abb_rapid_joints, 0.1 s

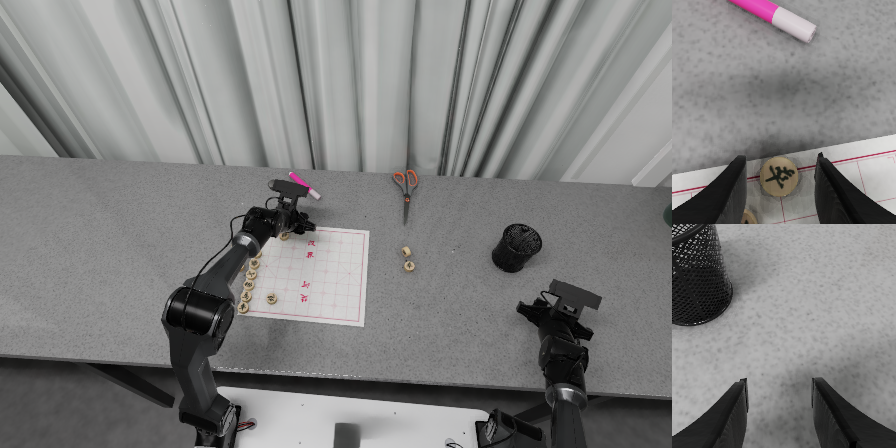R joints -22 55 -27 -1 18 -1, 256 -414 78, 70 -29 -65, -38 -93 1, 36. L joints -14 105 -80 -3 31 0, 474 183 52, 57 -15 -81, -24 -97 0, 36. Camera -116 43 905, 56 3 -82, 6 -100 0
T_ROB_R: MoveAbsJ [-21.8,54.9,-27.4,-1.0,18.0,-1.0], vmax, fine, tool0;
T_ROB_R: g_MoveTo 36.0;
T_ROB_L: MoveAbsJ [-14.0,104.5,-79.6,-3.0,31.4,0.4], vmax, fine, tool0;
T_ROB_L: g_MoveTo 36.3;

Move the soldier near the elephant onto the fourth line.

T_ROB_R: g_MoveTo 35.8;
T_ROB_L: MoveAbsJ [-9.9,101.9,-76.8,-0.9,33.6,-3.9], vmax, fine, tool0;
T_ROB_L: g_MoveTo 36.5;
